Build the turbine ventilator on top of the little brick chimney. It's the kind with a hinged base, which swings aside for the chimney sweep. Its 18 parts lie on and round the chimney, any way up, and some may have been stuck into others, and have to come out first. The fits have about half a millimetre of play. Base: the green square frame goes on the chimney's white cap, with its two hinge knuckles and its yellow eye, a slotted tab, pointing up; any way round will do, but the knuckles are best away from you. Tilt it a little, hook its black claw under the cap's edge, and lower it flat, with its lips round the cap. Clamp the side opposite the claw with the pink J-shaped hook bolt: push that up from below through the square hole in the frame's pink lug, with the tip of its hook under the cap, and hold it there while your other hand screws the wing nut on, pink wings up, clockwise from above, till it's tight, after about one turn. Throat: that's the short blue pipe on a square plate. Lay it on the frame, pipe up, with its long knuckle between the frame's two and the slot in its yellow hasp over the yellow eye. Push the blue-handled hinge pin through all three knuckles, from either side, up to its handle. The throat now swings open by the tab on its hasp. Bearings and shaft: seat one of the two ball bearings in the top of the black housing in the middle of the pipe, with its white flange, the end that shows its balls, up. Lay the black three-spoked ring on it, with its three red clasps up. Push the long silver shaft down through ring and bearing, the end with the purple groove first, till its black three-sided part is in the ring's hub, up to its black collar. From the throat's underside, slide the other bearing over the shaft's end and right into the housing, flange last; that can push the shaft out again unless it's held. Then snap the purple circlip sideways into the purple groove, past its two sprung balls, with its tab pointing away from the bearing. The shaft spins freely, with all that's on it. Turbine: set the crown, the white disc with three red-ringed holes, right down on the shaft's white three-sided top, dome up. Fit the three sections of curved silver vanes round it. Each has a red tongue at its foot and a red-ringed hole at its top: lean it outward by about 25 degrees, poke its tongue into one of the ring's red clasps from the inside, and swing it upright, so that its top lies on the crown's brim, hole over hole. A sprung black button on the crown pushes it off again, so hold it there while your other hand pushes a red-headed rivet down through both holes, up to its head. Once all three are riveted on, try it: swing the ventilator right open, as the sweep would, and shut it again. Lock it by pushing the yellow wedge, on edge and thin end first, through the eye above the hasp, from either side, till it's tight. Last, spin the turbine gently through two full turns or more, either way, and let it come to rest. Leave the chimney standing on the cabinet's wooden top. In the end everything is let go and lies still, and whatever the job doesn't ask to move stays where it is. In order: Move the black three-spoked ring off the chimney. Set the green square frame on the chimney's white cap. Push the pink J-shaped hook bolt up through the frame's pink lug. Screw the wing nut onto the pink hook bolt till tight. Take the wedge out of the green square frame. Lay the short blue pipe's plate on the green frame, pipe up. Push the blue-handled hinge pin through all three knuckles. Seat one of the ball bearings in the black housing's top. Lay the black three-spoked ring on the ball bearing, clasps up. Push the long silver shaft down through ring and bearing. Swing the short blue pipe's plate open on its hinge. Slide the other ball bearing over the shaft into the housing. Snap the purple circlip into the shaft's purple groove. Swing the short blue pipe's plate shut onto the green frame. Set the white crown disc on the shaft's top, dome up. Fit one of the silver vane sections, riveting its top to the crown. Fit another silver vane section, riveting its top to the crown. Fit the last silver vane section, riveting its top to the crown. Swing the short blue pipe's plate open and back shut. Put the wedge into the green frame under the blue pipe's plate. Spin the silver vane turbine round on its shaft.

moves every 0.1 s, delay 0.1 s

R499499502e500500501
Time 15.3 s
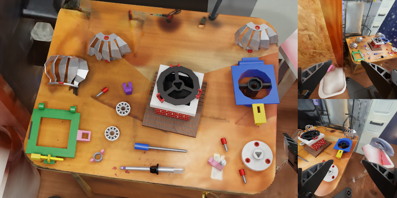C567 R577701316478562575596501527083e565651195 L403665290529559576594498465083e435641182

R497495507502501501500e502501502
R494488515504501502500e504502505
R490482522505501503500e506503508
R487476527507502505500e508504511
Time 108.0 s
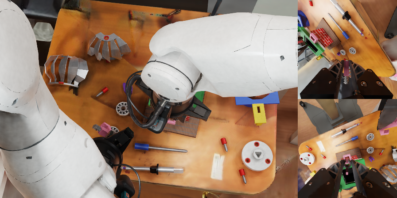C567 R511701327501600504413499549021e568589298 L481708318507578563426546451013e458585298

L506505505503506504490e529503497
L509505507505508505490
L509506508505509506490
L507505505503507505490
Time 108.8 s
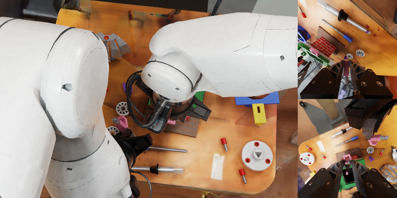C567 R511701327501600504413499549021e568589298 L488713323512571569412539474013e474591295

L507505505503507505490
L509506507504508506490
L511507507505509505490
L506505506504507504490
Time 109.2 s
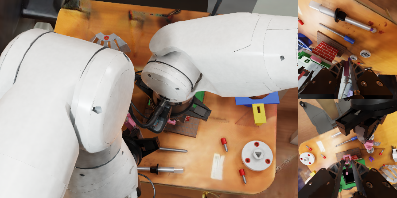C567 R511701327501600504413499549021e568589298 L492715326515568572406533489013e481595292

L507506505502507505490
L509507506503508507490
L511507506503508507490e509508495
L509508503500508511490e508503495
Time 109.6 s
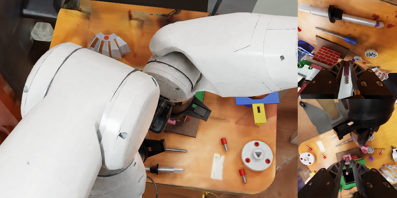C567 R511701327501600504413499549021e568589298 L496718328517567572403526499013e486597290

L508509503498507514490
L507505502499505508490
L506505502499503509490
L506509499496504515490e498500501
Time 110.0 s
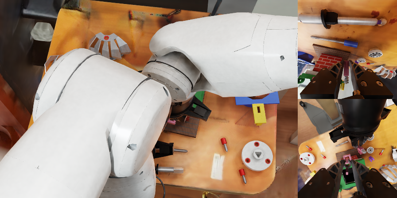C567 R511701327501600504413499549021e568589298 L498721328512571570401510507013e488598288

L507505499497502508490
L506501502502502503490
L507503501504503504490
L510505499503504504490
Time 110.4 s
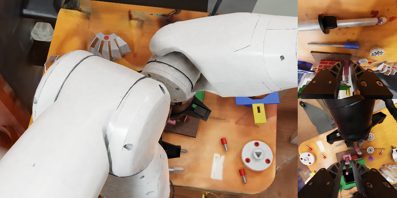C567 R511701327501600504413499549021e568589298 L501723328506572569401498511013e488599288

L510502500504503500490
L509500500505502498490
L508502499505503498490e492512502
L506501500505503499490e491512502
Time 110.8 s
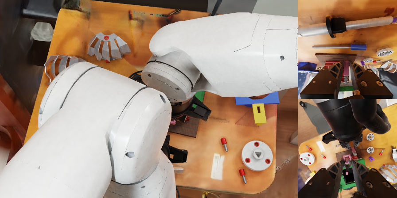C567 R511701327501600504413499549021e568589298 L505724328509568573401497516013e489603288

L504501500504501499490
L507501499503501498490
L505501500502501499490
L504500500503502499490e490507503
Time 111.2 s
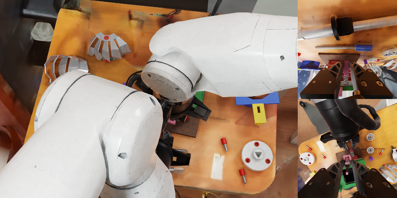C567 R511701327501600504413499549021e568589298 L507724328512563577402498517013e486607288

L504500500503502499490e475512508
L501501499502500498490
L503501499503500498490
L503501500503500499490
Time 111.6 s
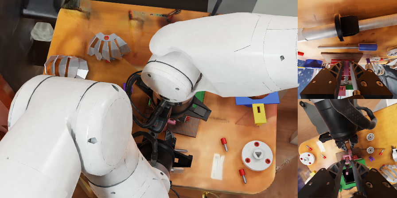C567 R511701327501600504413499549021e568589298 L509724328516558580402499521013e477612290

L504501499502501499490
L504500500502501499490
L502501500502500499490
L504501499503501498490e488511499
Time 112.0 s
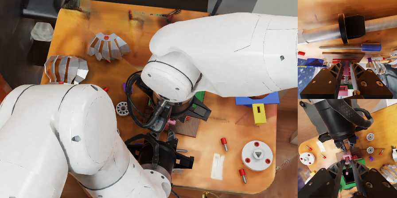C567 R511701327501600504413499549021e568589298 L511724328518556581402499522013e473616290

L503501500503501498490e488511498
L502502499502501499490
L503500500
hold
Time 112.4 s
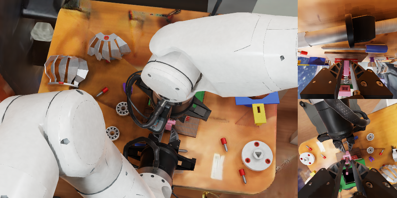C567 R511701327501600504413499549021e568589298 L512724328520552583403500524013e470619290

Le495504499
Le495504499
hold
hold
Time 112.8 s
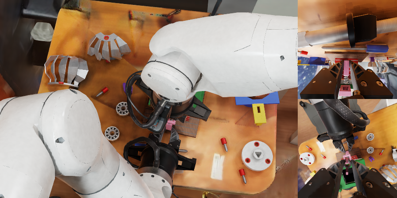C567 R511701327501600504413499549021e568589298 L512724329520552583403500524013e469619290

hold
L500498499
L500495498499501500490
L501493499
L501493499499502500490e483497504
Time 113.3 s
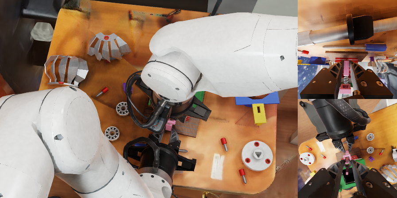C567 R511701327501600504413499549021e568589298 L512722328521553582403501524013e467618290

L501496499e484501503
L498499499
L501499498
L501497499
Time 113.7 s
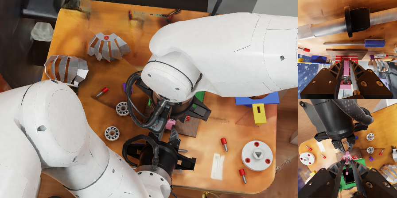C567 R511701327501600504413499549021e568589298 L512721328522554582403501525013e464618291

L501495500
L501494500e485503501
L501495500e481505500
L499497499
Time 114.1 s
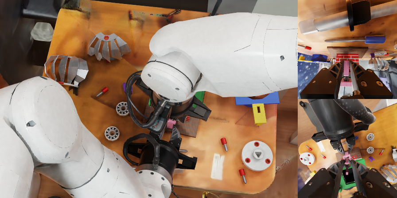C567 R511701327501600504413499549021e568589298 L512719328522553582403500525013e461618292

L501498498
hold
hold
hold
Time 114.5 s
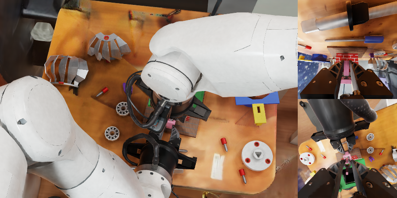C567 R511701327501600504413499549021e568589298 L512719328522554582403501525013e459618292

L500498500
L500496500499500501490
L500495501
L500495501499500501490e485502500
L499496501e482505499
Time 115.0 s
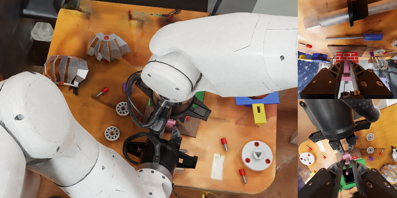C567 R511701327501600504413499549021e568589298 L512717328521555581403499526013e458617292

L500497499
L501498499
hold
hold
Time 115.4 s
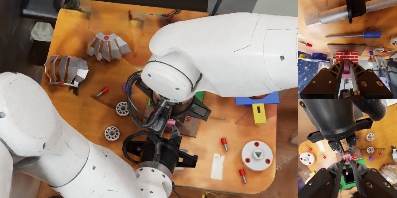C567 R512701327501600504413499549021e567590298 L512716328521555581403499525013e455617292

hold
R500502501
R500505501499499500490
R500507502498499500490
R500507502498500500490
R501505501
R501504499
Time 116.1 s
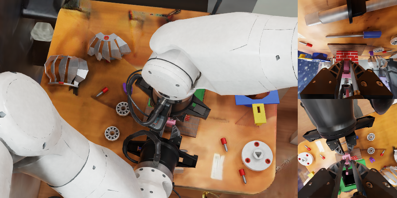C567 R511703328500600502412499548021e567591298 L512716328521555581403499525013e455617292

R500504499
R500504500
R500504501
R500504500
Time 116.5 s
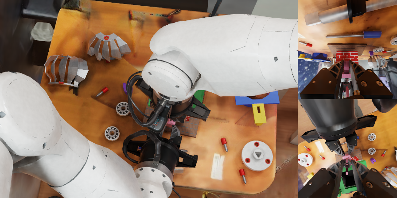C567 R511705328500600501412500548021e566592298 L512716328521555581403499525013e455617292

R500504500
R500503500
R500502500
hold
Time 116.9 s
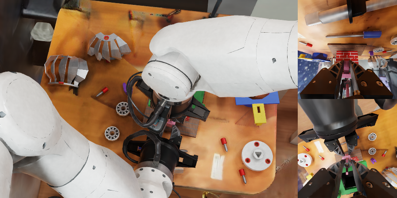C567 R511706328500600501412500548021e566593298 L512716328521555581403499525013e455617292

hold
R500501499499500500490
R501500498498500501490
R501500498498520501490
R501501498499541501490
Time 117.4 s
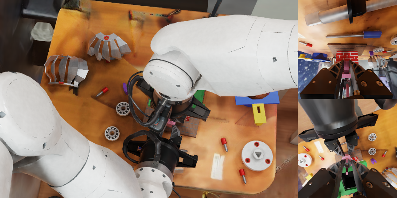C567 R512705328500600500419499559021e567594298 L512716328521555581403499525013e455617292

R500502498499547500490
R500501498499547500490
R500501498499547500490
R500501498499547501490
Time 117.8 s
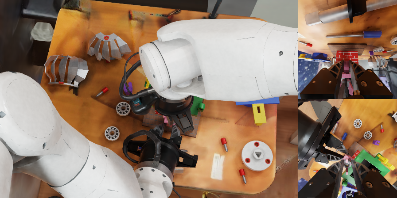C567 R512706328500600500469500595020e570600297 L512716328521555581403500525013e455617292

R499501497498548501490
R499501498498548501490e494489504
R500500498499551499490
R501499499499559498490e495494502
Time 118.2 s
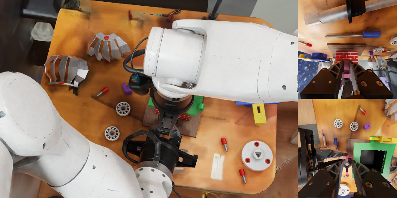C567 R511707327498600499532501595020e572605295 L512716328520555581403499525013e455617292

R501499498499567497490
R502499498498575497490 L502499500
R504499497497581497490e500502499 L503499499
R508498495495585496490e501502499 L507498498
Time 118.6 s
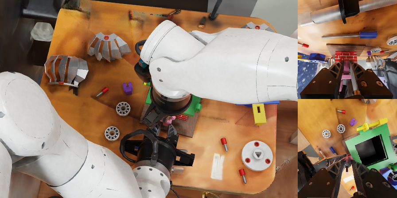C567 R509708328494600502576503565021e572606295 L509717329518555581403498523013e455617292

R511497493493587495490 L509497497
R512498492492584495490 L509497497
R511498492494553496528 L509498497
R507499495496518498528e504508497 L505500497
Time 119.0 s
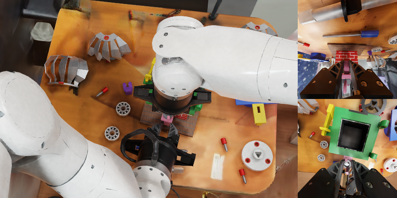C567 R511707328499600500598501478026e573609294 L512716328521555581403499525013e455617292

R501500497499502500522
hold
hold
hold
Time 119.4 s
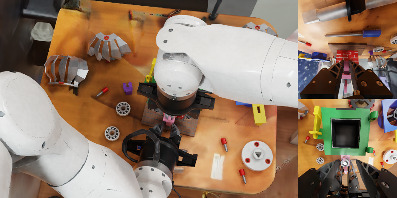C567 R511707327499600499597501476048e574610293 L512716328521555581403499525013e455617292

hold
R500500500500478500500
R501500500500455500500
R502499502501449500500
R503499503501449499500
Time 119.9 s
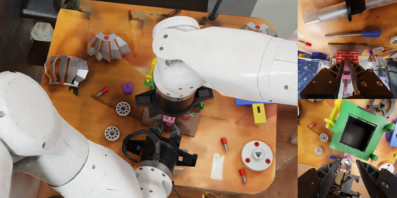C567 R511707326498600499598502520048e573608294 L512716328521555581403499525013e455617292

R502500501500449499500e496497502
R502500501500450500500
R502500500500449500500
R505499500501443498500e475455512
